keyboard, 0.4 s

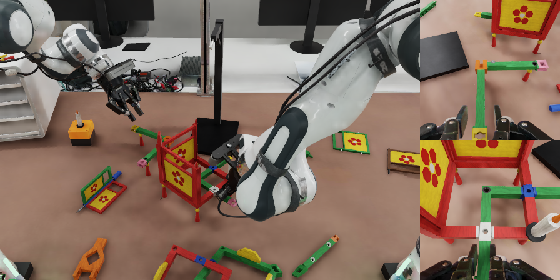R 43 739 751, -38 85 36, 67 -2 75, 16. L -256 685 1085, 59 73 -34, -49 -1 -87, 35. Camera 817, 0 59 81, 100 -1 0

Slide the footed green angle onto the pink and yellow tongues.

R> x16 L> f1
